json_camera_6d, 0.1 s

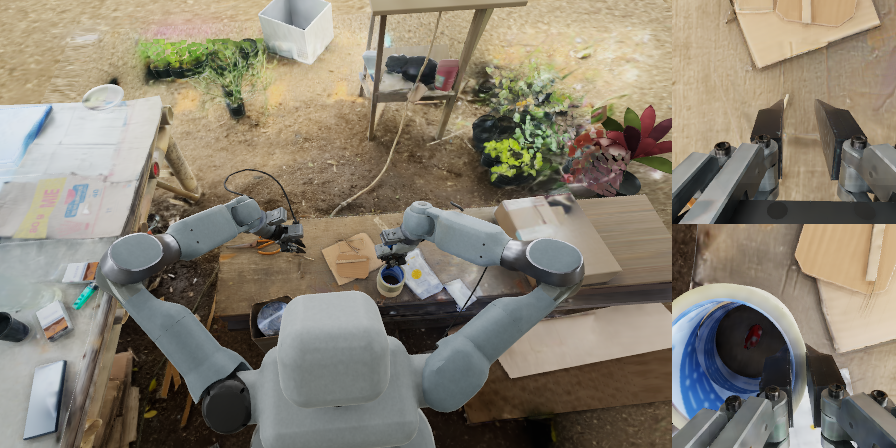R 178 147 1268, -19 54 82, -26 -84 49, 10. L -113 88 1272, 51 40 76, 9 86 -51, 20. Camera 1252, -2 -51 -86
{"right": {"position": [0.178, 0.147, 1.268], "rotation": [-0.947, 0.115, -0.300, -0.255, -0.836, 0.487], "gripper": 0.010}, "left": {"position": [-0.113, 0.088, 1.272], "rotation": [0.855, -0.326, -0.404, 0.087, 0.858, -0.506], "gripper": 0.020}}

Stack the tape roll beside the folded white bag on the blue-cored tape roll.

{"right": {"position": [0.177, 0.147, 1.268], "rotation": [-0.947, 0.116, -0.299, -0.256, -0.835, 0.486], "gripper": 0.000}, "left": {"position": [-0.113, 0.088, 1.272], "rotation": [0.855, -0.325, -0.403, 0.087, 0.858, -0.507], "gripper": 0.021}}
